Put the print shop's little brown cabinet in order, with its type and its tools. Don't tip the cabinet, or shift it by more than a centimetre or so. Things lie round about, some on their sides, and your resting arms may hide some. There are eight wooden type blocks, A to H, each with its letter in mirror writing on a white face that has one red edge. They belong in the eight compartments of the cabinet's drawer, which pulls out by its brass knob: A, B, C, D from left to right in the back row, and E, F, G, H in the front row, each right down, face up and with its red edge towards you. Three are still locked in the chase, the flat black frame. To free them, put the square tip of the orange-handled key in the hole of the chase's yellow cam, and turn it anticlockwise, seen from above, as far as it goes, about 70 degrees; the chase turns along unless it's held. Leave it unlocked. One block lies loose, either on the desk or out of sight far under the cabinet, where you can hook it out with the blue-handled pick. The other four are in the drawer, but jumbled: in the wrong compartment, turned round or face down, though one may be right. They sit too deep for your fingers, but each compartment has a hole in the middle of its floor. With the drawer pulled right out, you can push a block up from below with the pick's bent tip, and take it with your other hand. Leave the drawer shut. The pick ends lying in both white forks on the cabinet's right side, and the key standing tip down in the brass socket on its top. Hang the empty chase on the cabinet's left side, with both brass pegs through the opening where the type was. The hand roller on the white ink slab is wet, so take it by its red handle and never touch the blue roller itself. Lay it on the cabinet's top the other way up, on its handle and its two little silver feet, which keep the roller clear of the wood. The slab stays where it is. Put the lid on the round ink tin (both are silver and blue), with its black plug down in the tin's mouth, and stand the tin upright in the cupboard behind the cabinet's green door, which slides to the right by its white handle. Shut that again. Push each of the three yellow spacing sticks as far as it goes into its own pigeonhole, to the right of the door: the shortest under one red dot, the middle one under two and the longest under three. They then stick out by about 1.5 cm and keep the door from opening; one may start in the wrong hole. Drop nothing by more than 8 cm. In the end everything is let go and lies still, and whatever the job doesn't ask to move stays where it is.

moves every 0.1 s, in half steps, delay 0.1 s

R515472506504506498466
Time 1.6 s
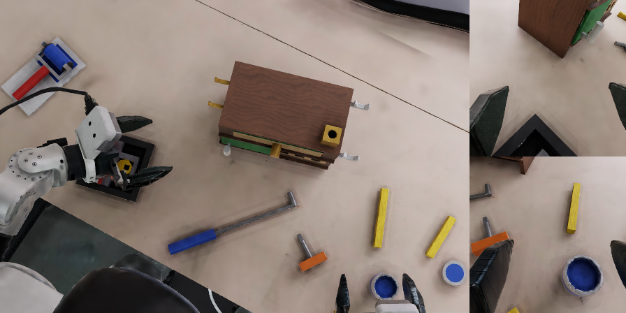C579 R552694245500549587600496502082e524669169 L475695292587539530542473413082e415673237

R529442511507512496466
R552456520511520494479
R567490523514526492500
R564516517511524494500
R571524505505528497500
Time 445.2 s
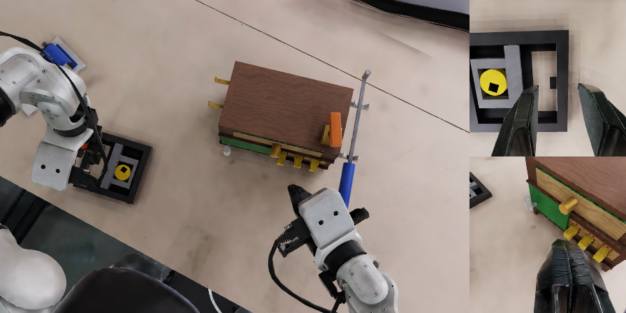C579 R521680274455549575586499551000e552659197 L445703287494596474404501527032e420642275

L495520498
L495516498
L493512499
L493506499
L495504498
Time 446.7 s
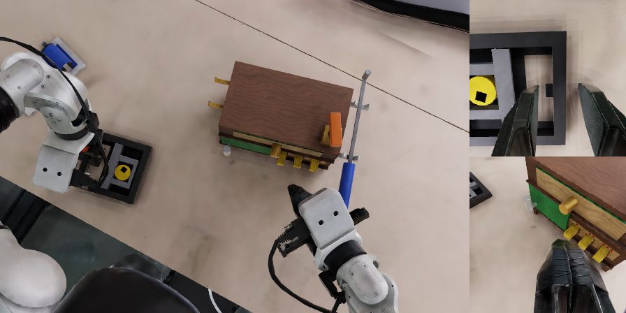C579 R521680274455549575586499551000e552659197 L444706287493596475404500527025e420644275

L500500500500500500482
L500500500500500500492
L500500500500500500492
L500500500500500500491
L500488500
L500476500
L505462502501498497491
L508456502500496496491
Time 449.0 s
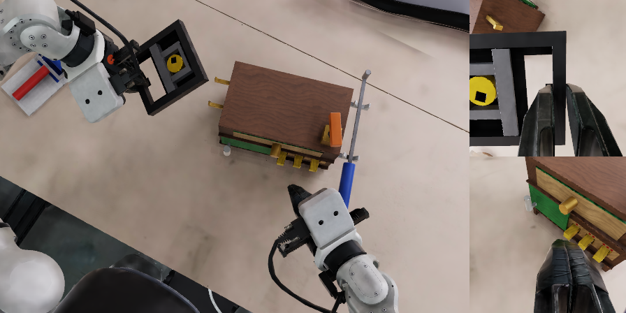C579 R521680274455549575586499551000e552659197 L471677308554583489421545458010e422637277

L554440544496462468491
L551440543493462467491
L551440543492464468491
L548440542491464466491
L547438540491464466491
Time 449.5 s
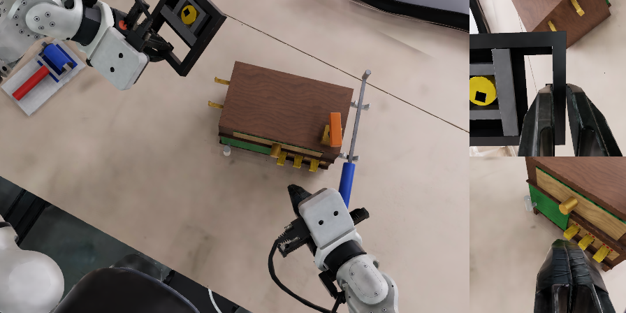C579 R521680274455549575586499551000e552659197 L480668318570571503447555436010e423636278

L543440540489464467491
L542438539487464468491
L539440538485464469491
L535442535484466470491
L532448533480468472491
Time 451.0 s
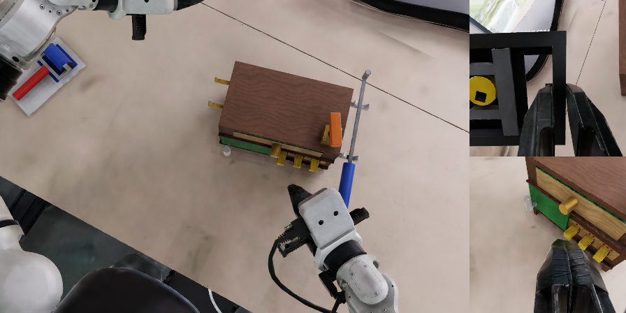C579 R521680274455549575586499551000e552659197 L491653330583549525499546411010e427635280

hold
hold
hold
L503494510490490494491
L505488518479480486491
L507486521470474482491
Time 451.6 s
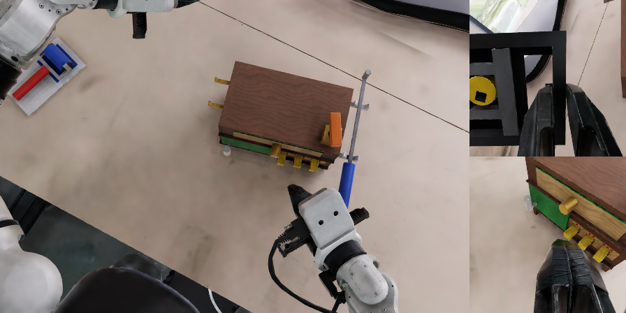C579 R521680274455549575586499551000e552659197 L492652331584548526502545411010e427635281

L504490520465474482491
L501494518464476483491
L498498517462476484491
L496502514460478485491
L494504510458480486491
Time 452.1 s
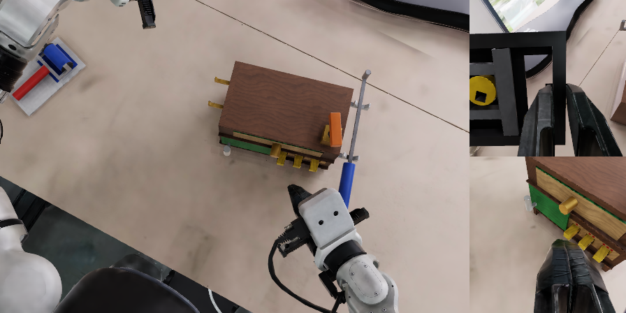C579 R521680274455549575586499551000e552659197 L492649335584545531524520405010e430635282

L491508509458482486491
L488512507457482487491
L488514502457486487491
L488514500456486486491
L491516496456488486491
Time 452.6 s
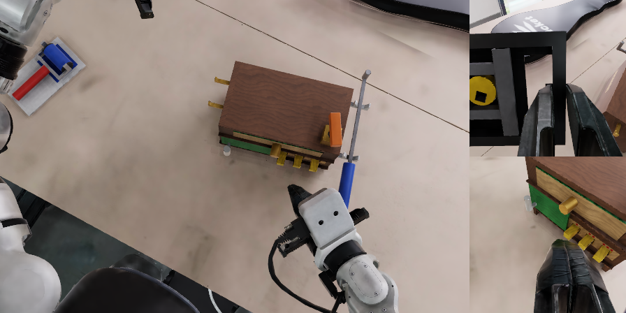C579 R521680274455549575586499551000e552659197 L489651338584546530540485410010e433634283

L492518490456490486491
L493520488456492483491
L493522483456492483491
L496524480455494481491
L495530475454494482491
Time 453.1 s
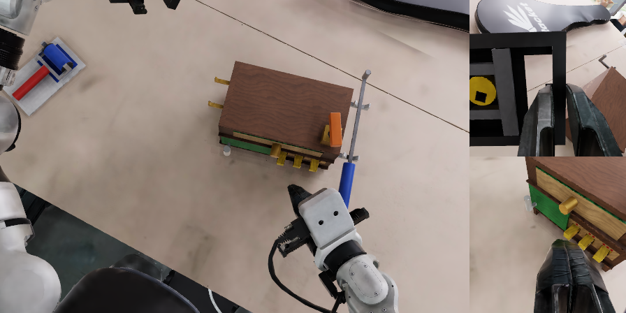C579 R521680274455549575586499551000e552659197 L486654336587543523544454423010e434635284

L498532471455496481491
L497532470456498478491
L500532466458498477491
L500532463457500476491
L502530458459500475491
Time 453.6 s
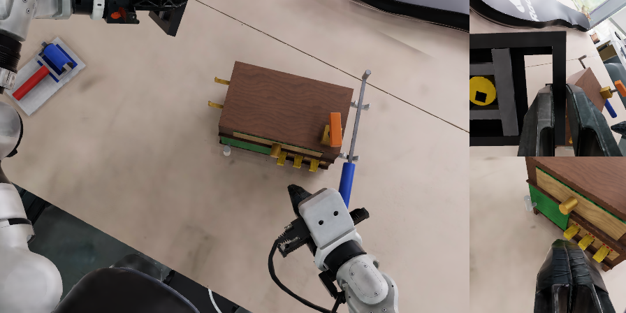C579 R521680274455549575586499551000e552659197 L485661331592537515538428442010e433639283

L502528458459500475491
L505528454460502472491
L506524456461502471492
L508528452461504471491
L510528451461504471491e493554483
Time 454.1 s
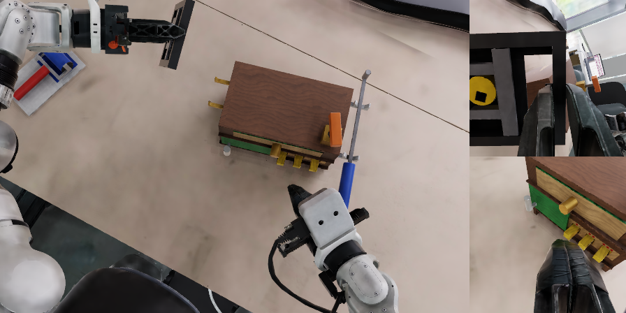C579 R521680274455549575586499551000e552659197 L484669323597523508525409467010e429646281

L509526454462504473491e497558481
L507520459468502474491
L502514470475502484491
L506512474482502487491
L516506475486504487491
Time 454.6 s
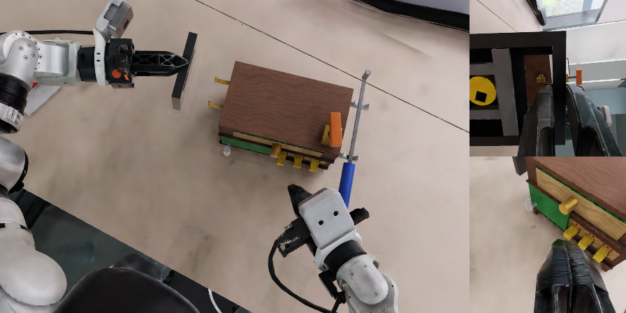C579 R521680274455549575586499551000e552659197 L485674315600509504509401490010e428656277

L517508477488502491491
L516506480489502492491
L513504482491502491491e509530488
L514506481491502491491e514532488
L512510480490504494491
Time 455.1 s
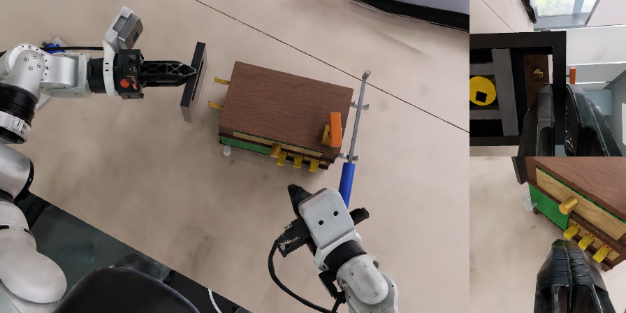C579 R521680274455549575586499551000e552659197 L488676312600502504502400497010e429660275

L505506488
L505506488
L504506491
L504504491
L504504491
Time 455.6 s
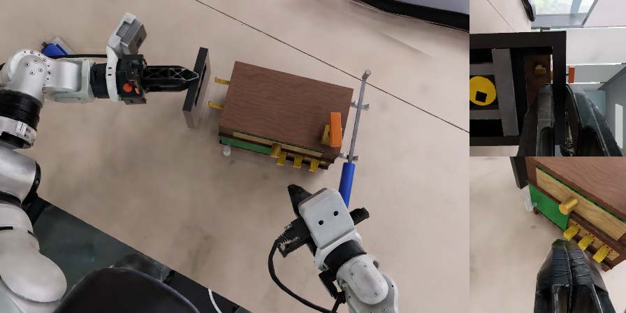C579 R521680274455549575586499551000e552659197 L489676311600501504501400500010e430663274

L504504491
L504504491
L503504494
L502500495
hold
hold
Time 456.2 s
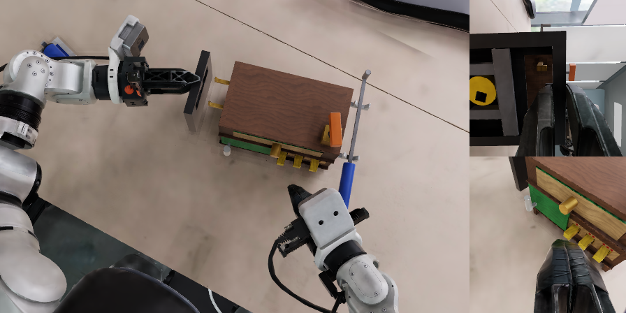C579 R521680274455549575586499551000e552659197 L489677310600501502501400501010e430663274

hold
hold
hold
L508500498502498499491
L519500497
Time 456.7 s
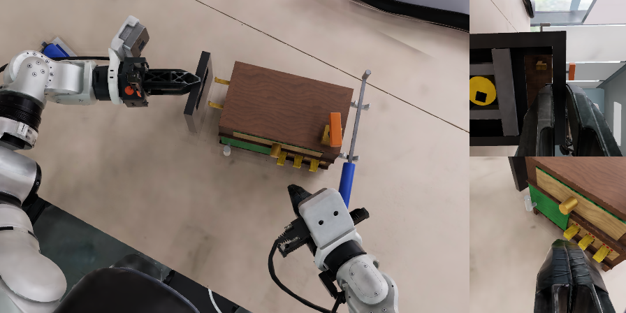C579 R521680274455549575586499551000e552659197 L489677310600501502501400501010e430663274

L527496495
L528492496
L526494497e521528488
L524494498e526528488
L517500498
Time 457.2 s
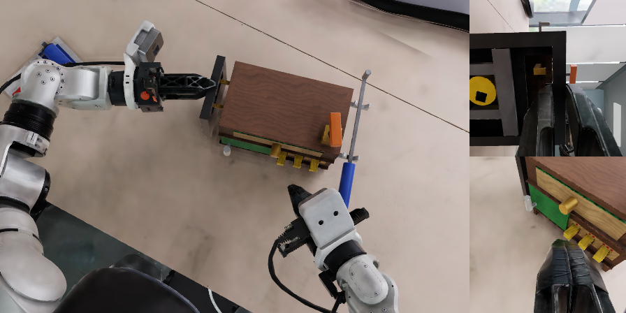C579 R521680274455549575586499551000e552659197 L495677308600499503499400501010e432667272

L506506503
L507514501
L506518499
L506516499
L504516500e511508496
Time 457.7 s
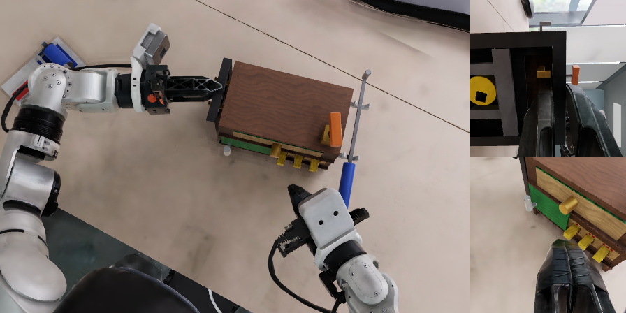C579 R521680274455549575586499551000e552659197 L497678308600500503500400500010e435669272

L504510500e511508496
L503504501
hold
hold
hold
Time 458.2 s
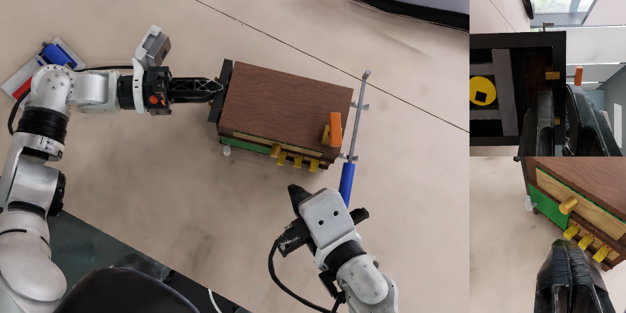C579 R521680274455549575586499551000e552659197 L497679308600499504499400500010e436670271

hold
hold
hold
hold
hold
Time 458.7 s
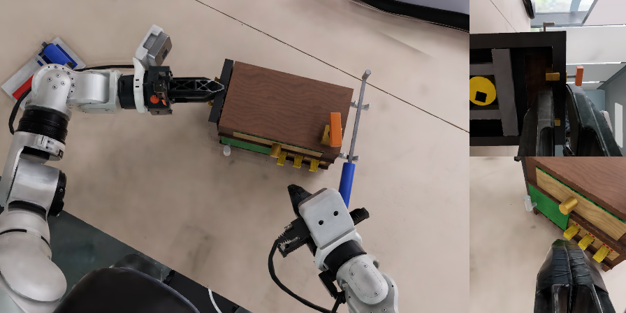C579 R521680274455549575586499551000e552659197 L497679308600500503500400500010e436670271

L500502500498498501524
L499502498498498501524
L499498498500498500519
L497494499
hold
hold
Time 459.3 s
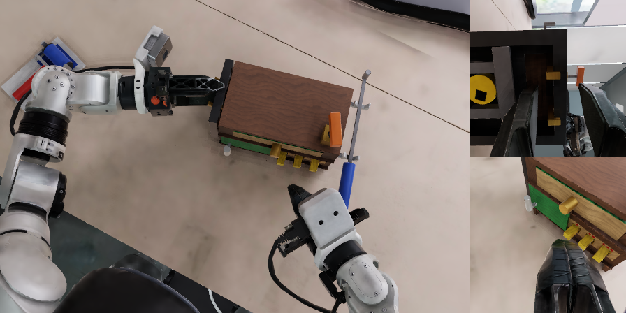C579 R521680274455549575586499551000e552659197 L498679308600501504501400500033e436670271

hold
L489502501
L480502502
L472502504
L470508503
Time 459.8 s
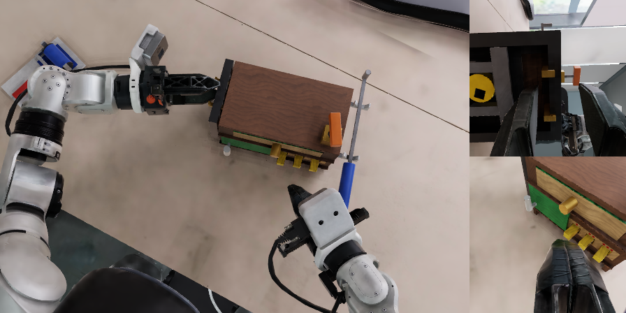C579 R521680274455549575586499551000e552659197 L496678308600499504499400500033e435670271

L462508502
L457510501500502504500
L438508500510502515500
L426506497518500524500
L438504495517500523500
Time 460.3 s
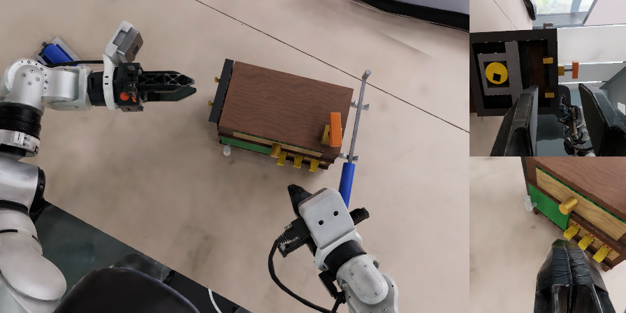C579 R521680274455549575586499551000e552659197 L483679309600506504506400495033e428665271

L442494498521500522500
L434492500527500524500e444456485
L418494499531500531500e437444480
L424494498532500530500
L428496498531500527500
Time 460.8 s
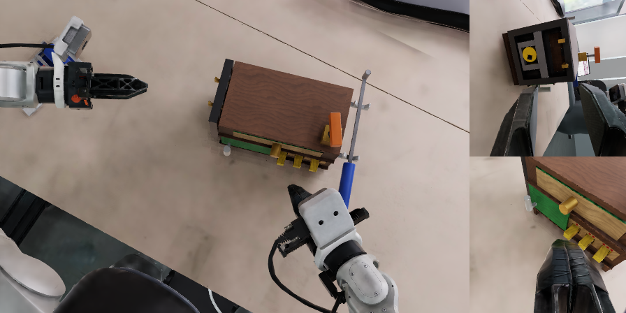C579 R521680274455549575586499551000e552659197 L469678308597523506524405479033e417658267

L422498504535500531500
L422496508537498530500
L423498510538498532500
L424500512538498532500
L424500514538500532500
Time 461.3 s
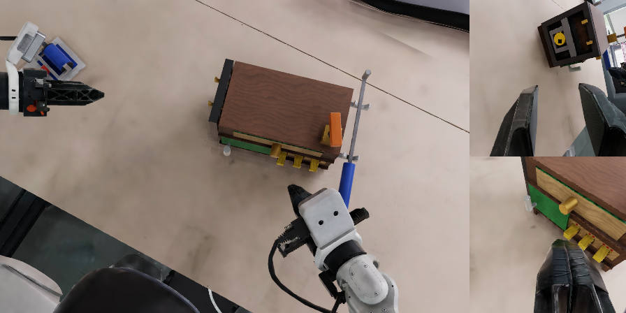C579 R521680274455549575586499551000e552659197 L452680306589543513545421459033e408649260

L426504515538500532500
L426506515539498533500
L427510517540498535500
L428510519541500532500
L427516517539500533500
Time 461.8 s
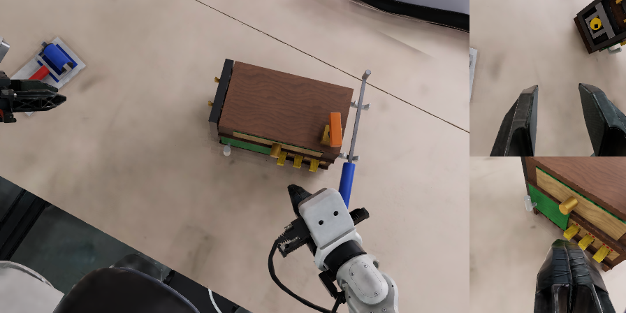C579 R521680274455549575586499551000e552659197 L439682307579556524558442444033e404646253

L426520515537498534500
L428524514538498536500
L429528516536498537500
L431530515534498536500
L437528514530498534500
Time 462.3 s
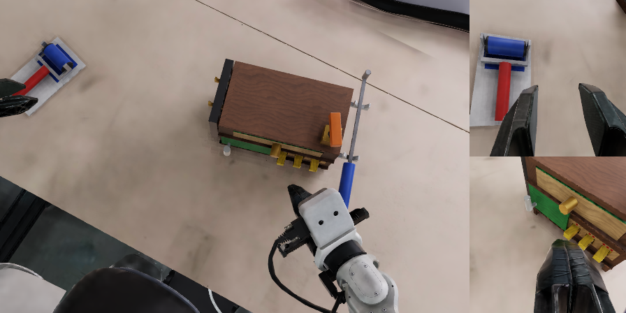C579 R521680274455549575586499551000e552659197 L427688309566564539568471433033e402648247

L444524510524498528500
L455528506517498523500
L464530506511498519500
L468530504507496517500
L472524504506496515500
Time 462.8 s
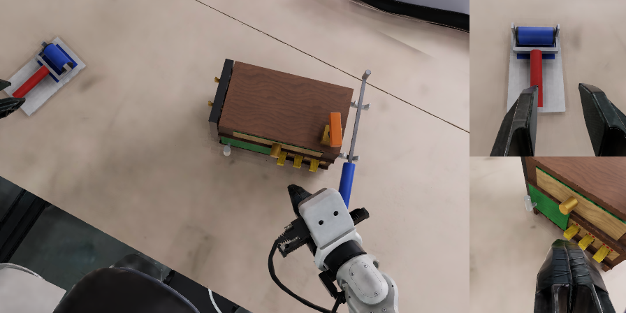C579 R521680274455549575586499551000e552659197 L420693311558565549570490429033e403651244

L474522503504496511500
L477520504504498511500
L476520502504498511500
L475520500504498511500
L478514501503498510500
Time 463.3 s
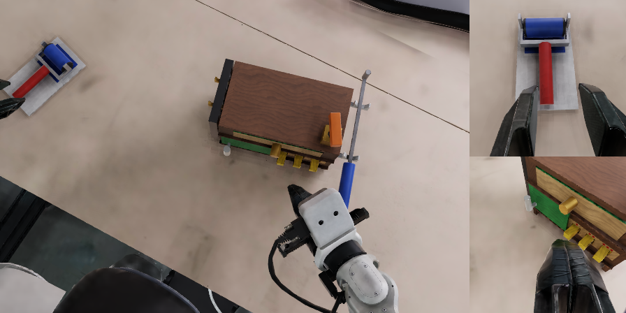C579 R521680274455549575586499551000e552659197 L419696312555566551571496429033e403653245

L481508499502498508500
L483506498499498507500
L483506498499496507500
L483506498499498507500
L485504497499498507500
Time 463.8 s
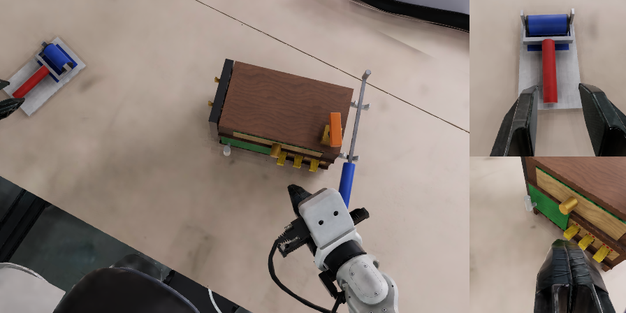C579 R521680274455549575586499551000e552659197 L418697312554566553571499429033e403654244

L487502498
L492500498
L496498500
hold
hold
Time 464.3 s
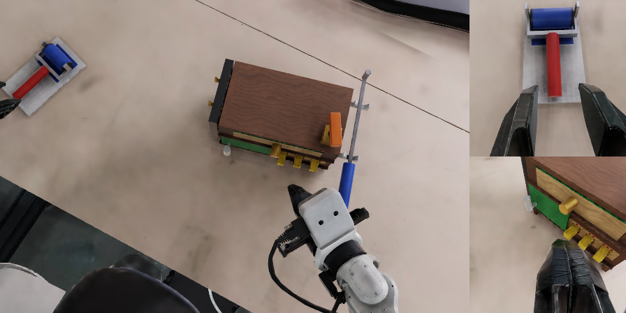C579 R521680274455549575586499551000e552659197 L416698312552567553571500430033e403654244

hold
L502510504
L503520505
L503526505500498500500
L500522500
L503518501
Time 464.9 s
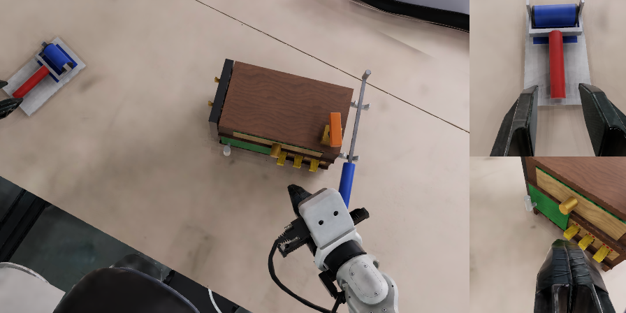C579 R521680274455549575586499551000e552659197 L416700313552567553572500430033e404655245

L505518502
L508520502
L506522503
L506518503
L504514500
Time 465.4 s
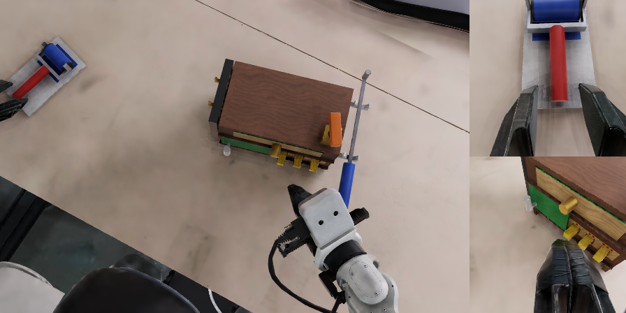C579 R521680274455549575586499551000e552659197 L417703314551567554572501431033e405657246

L504508498
L504506498
L504504498
L504504500
L503502501
hold
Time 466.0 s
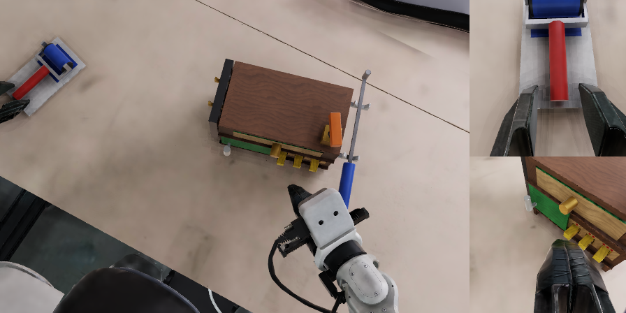C579 R521680274455549575586499551000e552659197 L417704314551567554572500431033e405658247

hold
hold
hold
R500500500498500501527 L502500499500500500468
R500500500498500501527 L500500500500500500468
R500500500499502498519 L500500500500500500481
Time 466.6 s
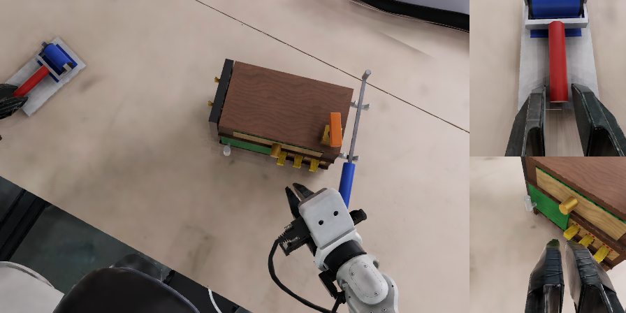C579 R521680274456549575586499551016e552659197 L417704314551567553572500431017e405658247

L500500500500500500488
L500500500500500500488
R498496501 L500500500500500500488
hold
R493484492513502511500 L500488500
